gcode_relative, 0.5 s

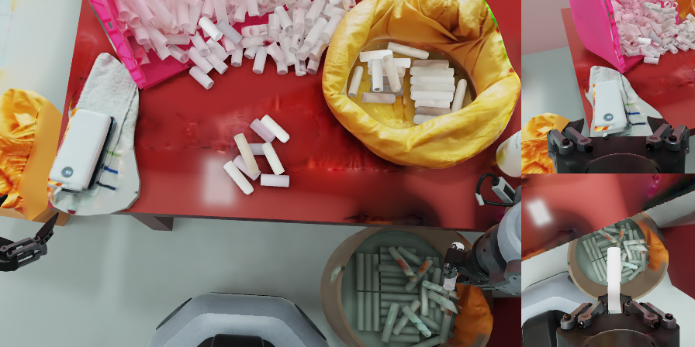R 232 -380 68, -10 -4 -99, -36 -93 7, 17. L 306 329 146, 79 -21 -57, -27 -96 -3, 90. Camera 176 -51 907, 26 1 -97, 5 -100 0

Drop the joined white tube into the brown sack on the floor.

T1 G91 G1 X-20.0 Y-16.6 Z3.4 A-0.5 B2.3 C-3.0 S0.0
